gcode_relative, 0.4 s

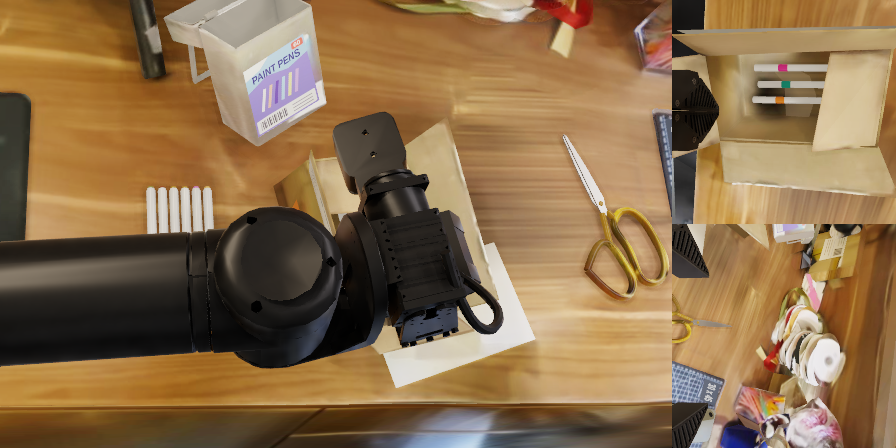R 374 -461 270, 76 27 -59, 35 -93 3, 108. L 334 -89 125, 0 -31 -95, 16 -94 31, 0. Camera 146 193 863, 34 -26 -90, -10 -96 25

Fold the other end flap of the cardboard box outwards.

T2 G91 G1 X31.3 Y3.5 Z3.5 A5.2 B-11.5 C2.3 S0.0
